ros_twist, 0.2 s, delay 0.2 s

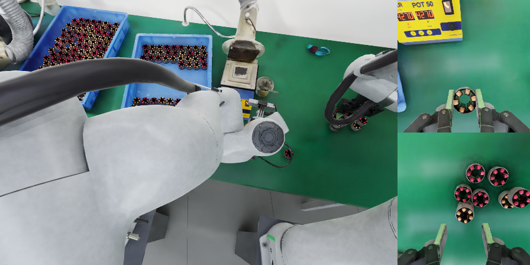R 488 -488 95, -1 0 -100, 1 -100 0, 55. L 332 -122 104, 40 -3 -91, -6 -100 0, 34. Camera -2 -3 831, 40 8 -91, 19 -98 0

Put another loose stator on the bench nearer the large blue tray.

right_twist: {linear: {x: 0.000, y: 0.000, z: 0.000}, angular: {x: 0.00, y: 0.00, z: 0.00}}
right_gripper: {position: 0.055}
left_twist: {linear: {x: -0.021, y: -0.058, z: -0.024}, angular: {x: 0.00, y: -0.01, z: 0.05}}
left_gripper: {position: 0.000}
